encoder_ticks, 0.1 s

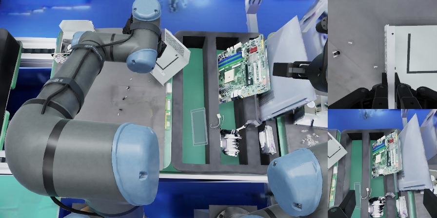R joints -73 -54 -111 -77 81 16, 374 -295 444, 48 -1 -87, -3 -100 0, 88. L joints -94 -112 -103 -56 90 -48, 570 54 93, 0 0 -100, 68 -73 0, 9. Camera 90 2 992, 32 1 -95, 1 -100 0
1220,1432,787,1168,2972,2226,88,976,778,881,1413,3076,1500,9

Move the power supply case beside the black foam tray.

1220,1432,787,1168,2972,2226,88,974,770,872,1431,3075,1499,0
